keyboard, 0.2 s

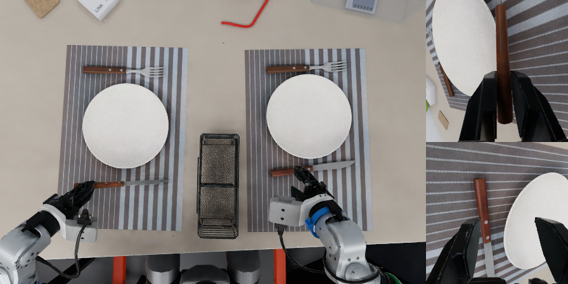R 179 623 -37, -20 84 51, -3 -52 85, 49. L -257 634 -53, 40 74 53, -28 65 -70, 12. Camera 713, 1 100 7, 100 -1 0

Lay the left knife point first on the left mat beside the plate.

L> a5 f16 i1 q2 l3 x12
